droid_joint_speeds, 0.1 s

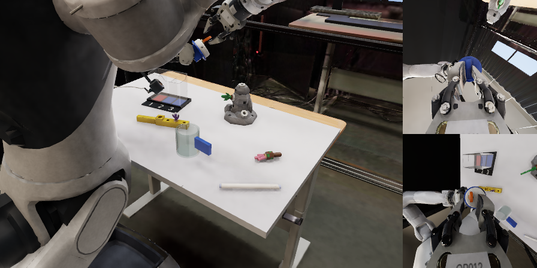R joints 32 -63 -50 -84 87 -1 49, 459 -19 269, -3 75 -66, 11 -65 -75, 26. L joints -2 -51 49 -114 164 -3 -48, 421 14 216, 59 -80 -11, 72 58 -39, 12. Camera -253 -539 490, 67 52 -53, 61 -79 0

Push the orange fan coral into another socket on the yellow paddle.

[-0.04, -0.03, 0.01, 0.01, 0.00, -0.01, -0.04, 0.79, 0.00, 0.00, 0.00, 0.00, 0.00, 0.00, 0.00, 1.00]
